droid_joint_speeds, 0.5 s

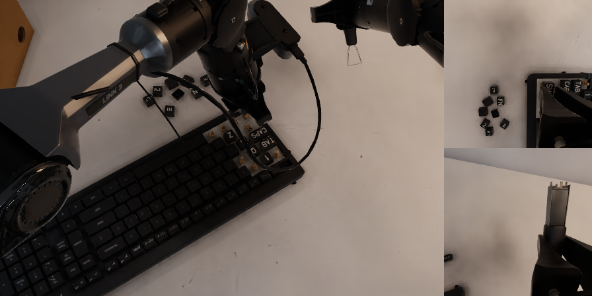R joints 17 118 -90 3 18 -2, 549 -136 110, 69 19 -70, 28 -96 1, 24. L joints -38 127 -109 -4 62 24, 409 3 60, 13 -18 -98, -82 -57 0, 14. Camera 21 -1 674, 45 4 -89, 6 -100 -2

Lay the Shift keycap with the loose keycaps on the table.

[0.00, 0.00, 0.00, 0.00, 0.00, 0.00, 1.00, 0.31, 0.17, -0.28, -0.16, 0.03, 0.34, 0.89]
